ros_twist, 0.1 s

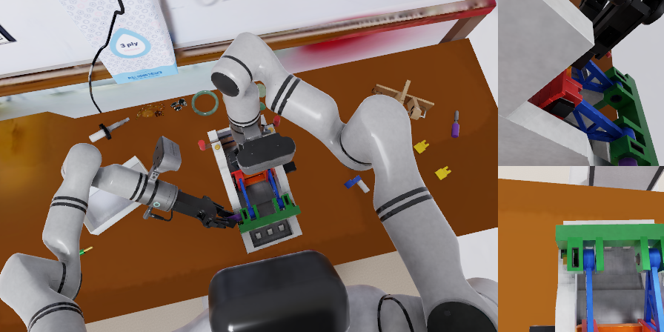R 330 -46 152, -20 -2 -98, -11 99 0, 29. L 229 29 119, -42 -76 -50, -70 -7 71, 24. Camera 118 7 975, 25 -6 -97, -22 -97 0

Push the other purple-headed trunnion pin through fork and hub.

right_twist: {linear: {x: 0.013, y: -0.081, z: 0.073}, angular: {x: 0.00, y: 0.00, z: 0.00}}
right_gripper: {position: 0.028}
left_twist: {linear: {x: 0.023, y: 0.098, z: 0.034}, angular: {x: 0.00, y: 0.00, z: 0.00}}
left_gripper: {position: 0.024}
